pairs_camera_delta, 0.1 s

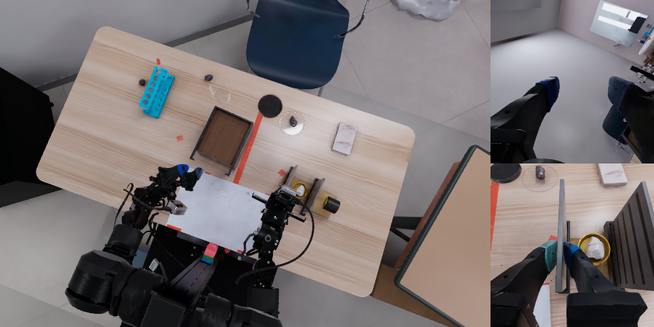R 126 74 1021, 36 -64 68, 90 43 -7, 5. L -139 15 911, 78 -44 -43, 54 15 83, 50. Camera 1137, 0 -14 -99

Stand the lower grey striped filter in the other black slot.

R: position x=+0 y=+1 z=+2 rotation rx=-0.1 ry=-0.1 rz=+0.0 grip=+21 | L: position x=+0 y=+0 z=+0 rotation rx=+0.0 ry=+0.0 rz=+0.0 grip=+1
